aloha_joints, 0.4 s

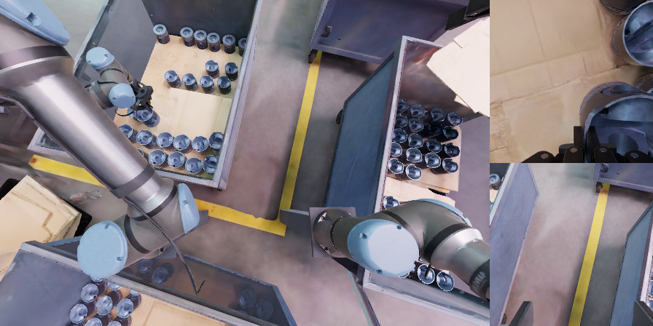R joints -74 -55 -111 -78 84 16, 376 -372 744, 46 1 -89, -2 -100 -2, 87. L joints -61 -137 -108 -24 90 145, 573 478 172, 0 -1 -100, -90 44 0, 7. Camera 100 -1 961, 22 0 -97, 0 -100 0
[-1.058, -2.385, -1.880, -0.425, 1.567, 2.534, 0.08, -1.287, -0.960, -1.943, -1.363, 1.463, 0.275, 0.99]

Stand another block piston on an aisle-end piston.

[-1.054, -2.267, -2.118, -0.311, 1.589, 1.756, 0.00, -1.287, -0.960, -1.943, -1.363, 1.463, 0.275, 1.00]
